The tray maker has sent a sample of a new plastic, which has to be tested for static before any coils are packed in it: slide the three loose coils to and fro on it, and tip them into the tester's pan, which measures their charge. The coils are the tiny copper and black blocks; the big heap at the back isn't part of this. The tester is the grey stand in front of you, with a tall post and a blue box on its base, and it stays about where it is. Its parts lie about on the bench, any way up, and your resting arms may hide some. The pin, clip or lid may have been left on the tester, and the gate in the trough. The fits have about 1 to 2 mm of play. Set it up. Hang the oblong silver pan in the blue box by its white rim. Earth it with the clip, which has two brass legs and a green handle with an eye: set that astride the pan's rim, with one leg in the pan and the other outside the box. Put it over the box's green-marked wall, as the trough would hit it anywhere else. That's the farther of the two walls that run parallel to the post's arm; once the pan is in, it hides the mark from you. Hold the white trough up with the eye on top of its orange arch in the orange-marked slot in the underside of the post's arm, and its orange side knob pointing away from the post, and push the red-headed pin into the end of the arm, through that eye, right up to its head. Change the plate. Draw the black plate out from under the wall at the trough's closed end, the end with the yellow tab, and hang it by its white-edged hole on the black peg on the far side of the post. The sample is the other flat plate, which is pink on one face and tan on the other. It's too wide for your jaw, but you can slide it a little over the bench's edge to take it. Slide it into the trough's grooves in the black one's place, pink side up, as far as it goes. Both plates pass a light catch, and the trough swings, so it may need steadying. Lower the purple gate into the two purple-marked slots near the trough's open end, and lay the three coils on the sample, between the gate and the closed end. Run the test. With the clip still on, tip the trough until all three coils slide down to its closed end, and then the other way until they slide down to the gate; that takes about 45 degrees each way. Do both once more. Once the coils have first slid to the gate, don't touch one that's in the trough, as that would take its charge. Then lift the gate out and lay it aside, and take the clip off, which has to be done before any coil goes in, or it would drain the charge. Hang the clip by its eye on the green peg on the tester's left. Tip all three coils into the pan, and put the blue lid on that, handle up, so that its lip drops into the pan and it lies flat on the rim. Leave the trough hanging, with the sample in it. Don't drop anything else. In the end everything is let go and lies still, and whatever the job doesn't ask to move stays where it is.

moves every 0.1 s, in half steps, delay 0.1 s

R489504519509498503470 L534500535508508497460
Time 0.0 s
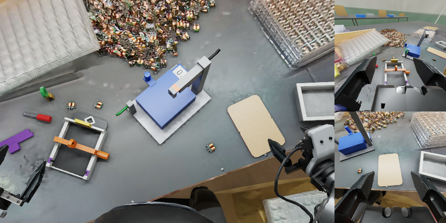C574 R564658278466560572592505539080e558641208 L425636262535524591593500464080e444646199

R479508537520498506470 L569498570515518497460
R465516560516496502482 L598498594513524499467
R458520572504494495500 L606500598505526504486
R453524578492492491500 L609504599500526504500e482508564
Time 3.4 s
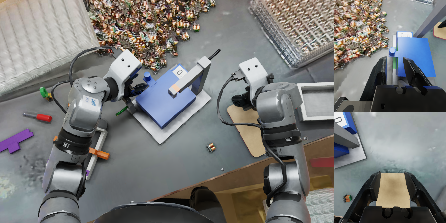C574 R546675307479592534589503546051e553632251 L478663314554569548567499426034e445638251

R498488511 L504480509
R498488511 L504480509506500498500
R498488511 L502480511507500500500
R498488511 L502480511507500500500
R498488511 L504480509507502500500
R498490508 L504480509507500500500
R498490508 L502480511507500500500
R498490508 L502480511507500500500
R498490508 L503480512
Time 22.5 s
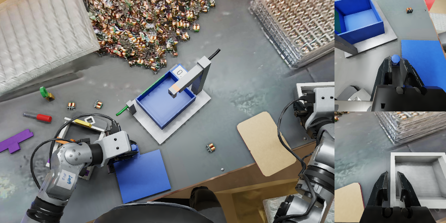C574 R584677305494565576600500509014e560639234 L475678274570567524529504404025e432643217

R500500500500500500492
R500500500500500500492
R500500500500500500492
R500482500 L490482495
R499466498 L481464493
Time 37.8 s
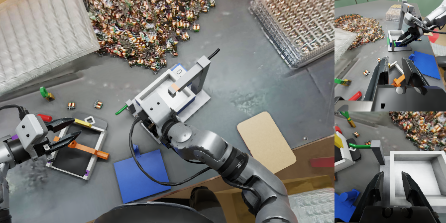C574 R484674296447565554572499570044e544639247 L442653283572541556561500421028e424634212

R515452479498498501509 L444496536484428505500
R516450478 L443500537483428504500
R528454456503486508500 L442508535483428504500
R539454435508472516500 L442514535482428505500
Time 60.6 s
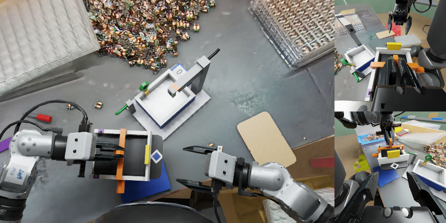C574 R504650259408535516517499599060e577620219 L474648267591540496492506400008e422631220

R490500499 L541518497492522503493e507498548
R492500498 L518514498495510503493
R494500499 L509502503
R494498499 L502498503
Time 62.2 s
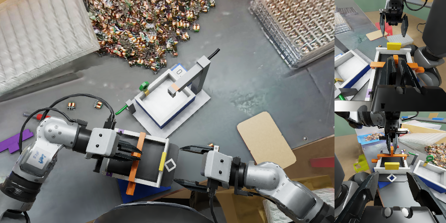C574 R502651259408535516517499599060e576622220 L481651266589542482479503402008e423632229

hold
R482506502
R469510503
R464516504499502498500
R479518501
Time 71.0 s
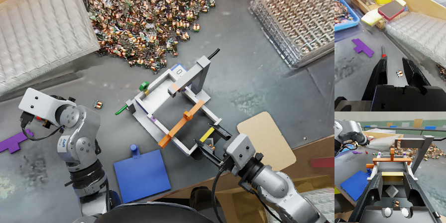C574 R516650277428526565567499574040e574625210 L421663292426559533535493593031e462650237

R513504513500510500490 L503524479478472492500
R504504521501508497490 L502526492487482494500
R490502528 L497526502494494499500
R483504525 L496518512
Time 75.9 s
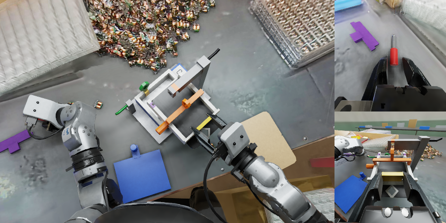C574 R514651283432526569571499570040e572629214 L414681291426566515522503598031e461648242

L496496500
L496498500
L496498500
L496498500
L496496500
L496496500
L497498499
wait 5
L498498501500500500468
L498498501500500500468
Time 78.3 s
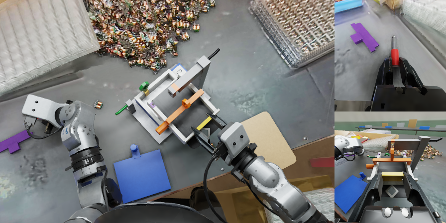C574 R514651283432526569571499570040e572629214 L414680291425565514521503598016e461648242

L503456501
L528434513510526508490
L551408527518550517490
L573386539525570524490
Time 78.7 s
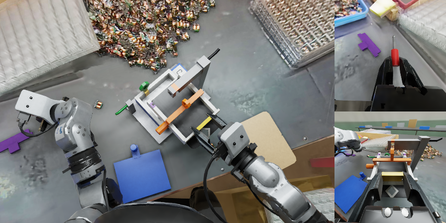C574 R514651283432526569571499570040e572629214 L414670291424562520527502596016e461649241

L584380546527576523490
L587392539527578520490
L587404532525578517490
L592434517520582509490e474506471
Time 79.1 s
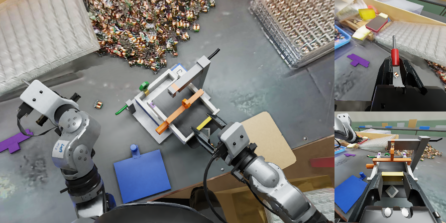C574 R514651283432526569571499570040e572629214 L425651298433545559564496576016e459651235

L595456508516584502490e469506467
L596480493509582496490
L591490487507582493490
L595500482505582490490
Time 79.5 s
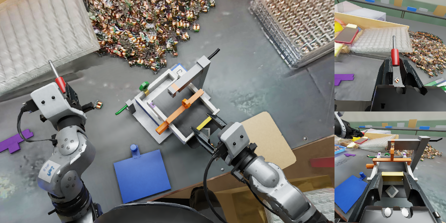C574 R514651283432526569571499570040e572629214 L439644300468537588593492537016e452652229

L593500478505582490490
L593498471501582490490e429476460
L592496465496580493490e430468476
L590500452486578497490
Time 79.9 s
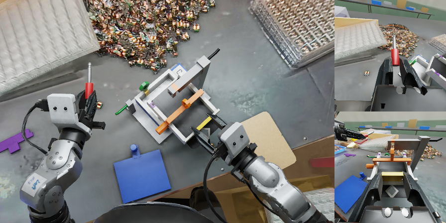C574 R514651283432526569571499570040e572629214 L453644297515536592599490488016e441649223

L591504442477574501490
L589508431471574507490
L584508427469572511490e448444545
L568512432472560511490e452442536
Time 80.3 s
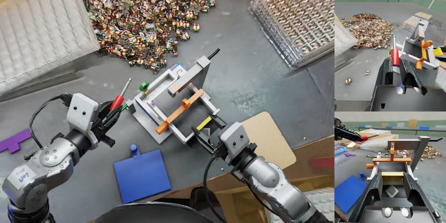C574 R514651283432526569571499570040e572629214 L469643289552546572584490446016e432642227

L558510442474550507490
L545502478484526498490
L533502503489510498490
L521504515492500495490e496484519
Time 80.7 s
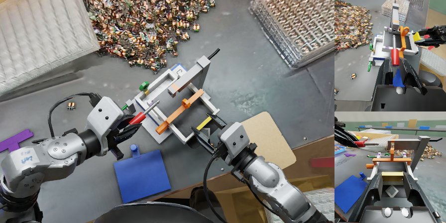C574 R514651283432526569571499570040e572629214 L479643283565557550567489426016e427634234

L515502516495498496490e491480513
L508500512497496495490
L505494508498496494490
L497494507500496496490
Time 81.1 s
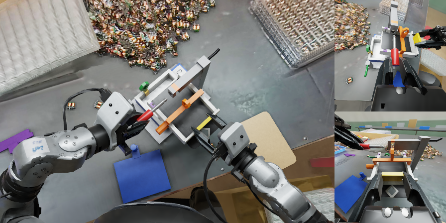C574 R514651283432526569571499570040e572629214 L482645284566558548566487426016e426632237

L496492505
L494490506500496496490
L493490507500496496490
L493492507
L493492507500496496490
L494492506
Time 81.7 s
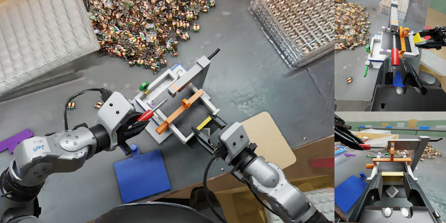C574 R514651283432526569571499570040e572629214 L482645284566558548566487426016e426632237

L493492507
L493492507500496496490
L493492507500496496490
L494492509501494497490
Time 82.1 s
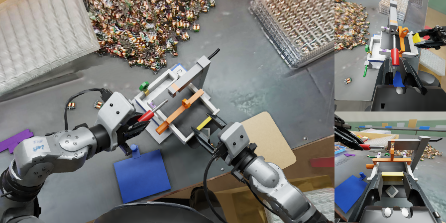C574 R514651283432526569571499570040e572629214 L483645284566558547565486425016e426632237

L492492510501494497490
L491492508501494497490
L495492503500496496490
L495492503
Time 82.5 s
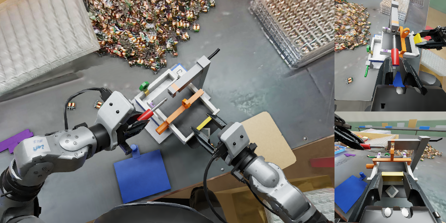C574 R514651283432526569571499570040e572629214 L482645285565558548566487426016e426632237

L494494506
L496492505
L494494506
L494494506
L494492506
L494492506
L494492506
L494494506
R496500505 L498494508500496496490
R492498510 L501494509500498496490
R490500511501500502490 L504496509
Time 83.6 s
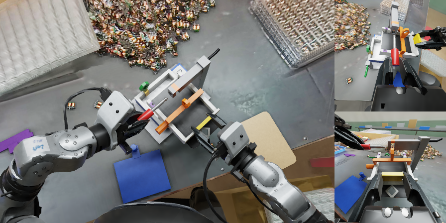C574 R514650284432525569571499571040e572629215 L483644285566558548566487426016e426632237

R492504510 L504496509500498496490
R494504509 L501498509
R494502509 L502496511e496496498
R494502509 L502494511502498496490e496494500
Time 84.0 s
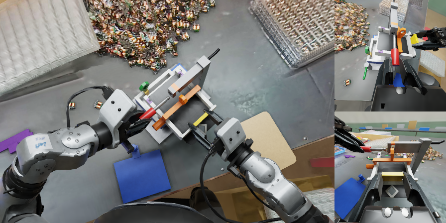C574 R512650286432524569571499571040e571631217 L484645285567557548565486426016e427632238

R495502508 L501494509
R498502504 L500494507
L497496507
L496496505
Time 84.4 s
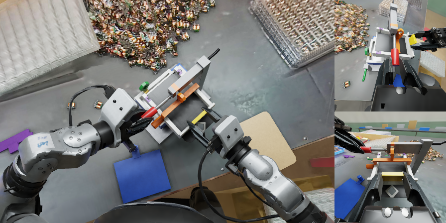C574 R512650287432524569571499571040e570631218 L485645286567557548565486425016e427632239

L495494508
L497494507
L496494505
L496494505
L496494505
L495494508
L495494508
L496494505
L496494505
L496494505
L496494505
L496494505
L496494505
L496494505
L496494505
L496494505
L498496504
hold
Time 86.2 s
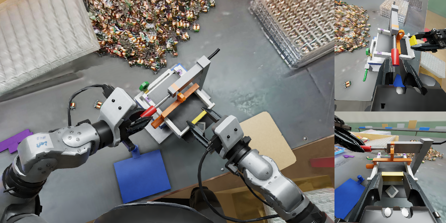C574 R512651287432525569571499571040e570631218 L484644286567556549566486426016e427632238

hold
hold
R499500503
hold
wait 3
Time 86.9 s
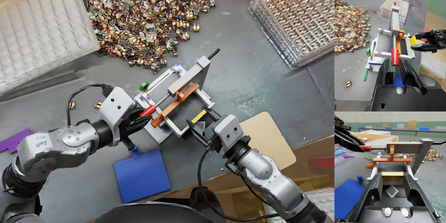C574 R511650287432525569571499570040e570632218 L484644287567556549566486426016e427632238

hold
R498500501
R497500502
R497500502
R498500504
R496500505
R496500505
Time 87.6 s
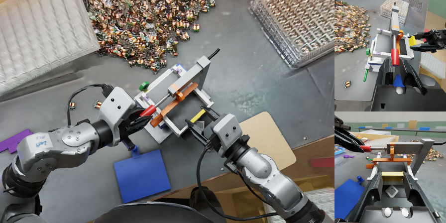C574 R511650288432525569571499571040e570632219 L484644287567556549566486426016e427632238

R494500506
R495502508
R494502509
R494502506
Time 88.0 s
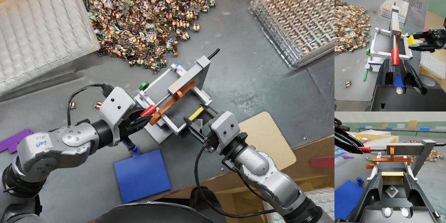C574 R510650289432524569571499571040e569633220 L484644287567556549566486426016e427632238

R494502506
R493500507
R492500510
R494500509
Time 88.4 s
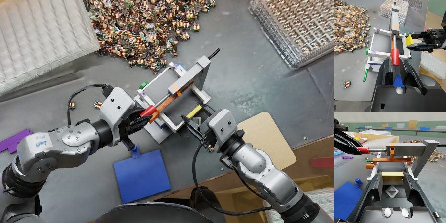C574 R509650290432525569571499571040e568634222 L484644287567556549566486426016e427632238

R498500504
hold
hold
hold
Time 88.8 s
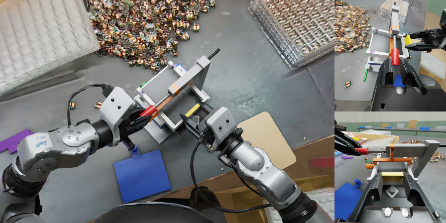C574 R508651291432525569571499570040e568634223 L484644287567556549566486426016e427632238

hold
R499496498501502502490 L501500502
R499494498 L502500503
R499496498 L505500504
L505500504
L505500504
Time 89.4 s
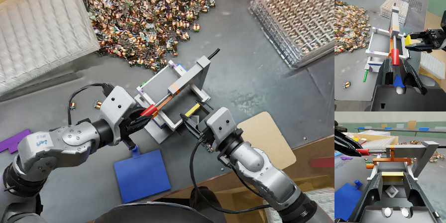C574 R508650291432524570572499570040e568634223 L484644287567556549566485426016e427632239

L505498504
L505498504
L505498504500502500490
L505498504
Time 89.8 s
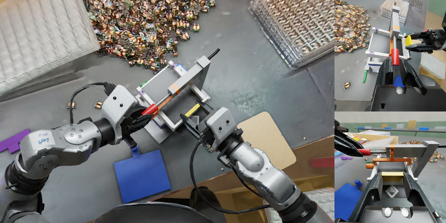C574 R508650291432524570572499570040e568634223 L485644288567556549566485427016e428632240

L506498506
L507498507
L510496508
L511496510
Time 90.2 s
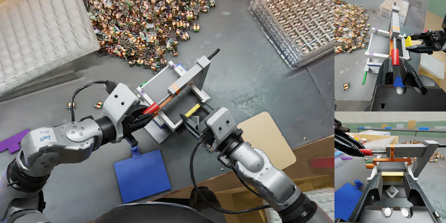C574 R508650291432524570572499570040e568634223 L486644288567556548566484426016e428632241

L509498506
L509498506
L510496508e502492511
L511496510e503492515
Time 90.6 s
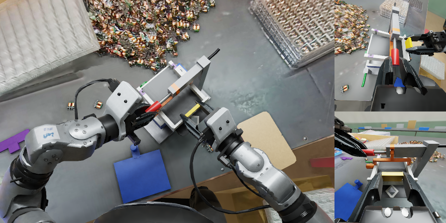C574 R508650291433524570572499570040e568634223 L487644289567557548566484426016e429632242

L509496506
L509498506
L510498508
L511496510
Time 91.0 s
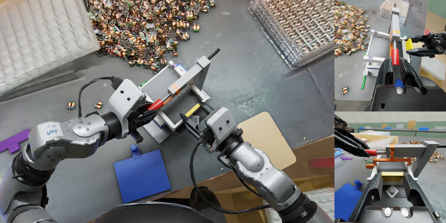C574 R508650291433524570572499570040e568634223 L488644290567556548566484426016e429632243

L507496507
L507496507
L510496508
L511496510
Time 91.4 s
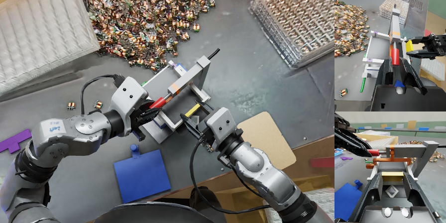C574 R508650291432524570572499570040e568634223 L489644291567557548566484426016e430632245

L509496506
L507496507
L510496508
L511496510
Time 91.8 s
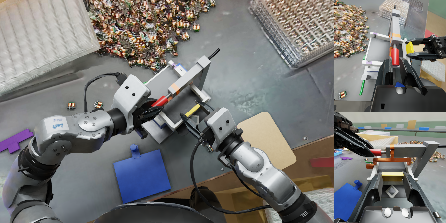C574 R508650291432524570572499570040e568634223 L490644292567557548566484426016e432632246

L510496508
L510496508
L510496508
L511496510
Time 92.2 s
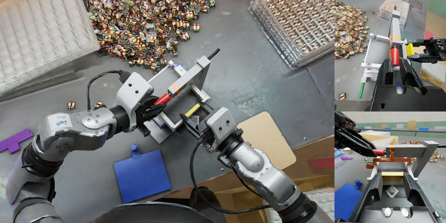C574 R508650291432524570572499570040e568634223 L491645293567557548566484427016e433632247

L509496506
L508496505
L504496502
L504496502
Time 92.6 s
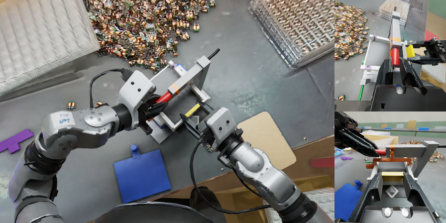C574 R508650291433524570572499570040e568634223 L492645294567557548566484426016e433632248

L504496502
L504496502
L504496502
L503496501
L503496501
L503496501
L503496501
L503496501
L503496501
L503496501
L503496501
L503496501
L503496501
L500500500
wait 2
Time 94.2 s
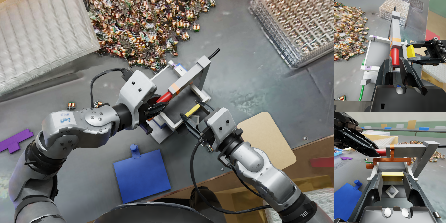C574 R508650291433524570572499570040e568634223 L492645294567557548566485426016e434632248

hold
hold
R500500500500500500517 L500500500500500500519
R500500500500500500517 L500500500498500501519
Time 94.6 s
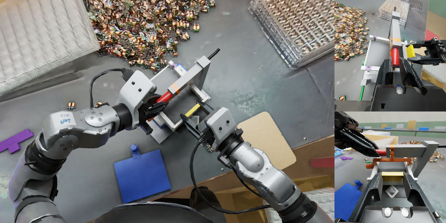C574 R508650291432524570572499570040e568634222 L492645295567556548565485426017e433632248

R522492474500500500515 L476500477498500501516
R549496450 L450504456
R541492457 L456502462
R515486483 L484492482
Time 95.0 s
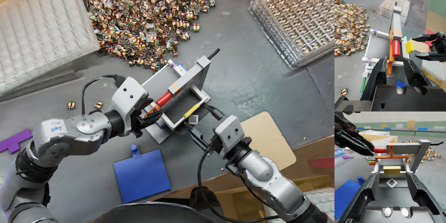C574 R513649286433524570572499569056e571631217 L488645290567557548566485426034e430632244

R500494500 L499492498
R502506499 L496500498
R503508498 L496502498
R503508498 L494502499
